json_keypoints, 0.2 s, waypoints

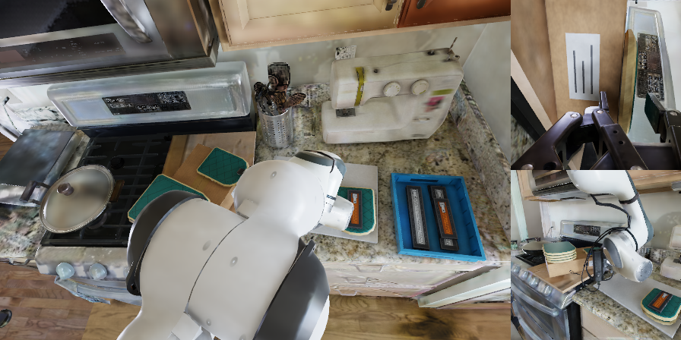R 578 -26 129, 47 87 -16, 8 14 99, 41. Camera 142 -205 847, 53 16 -83, 7 -99 -15
{"arm": {"points": [521.4, -129.9, 149.1, 575.2, -30.2, 99.2, 580.4, -21.5, 159.6]}}

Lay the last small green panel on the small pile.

{"arm": {"points": [522.2, -121.0, 171.8, 577.0, -20.2, 131.9, 580.4, -14.3, 169.8]}}
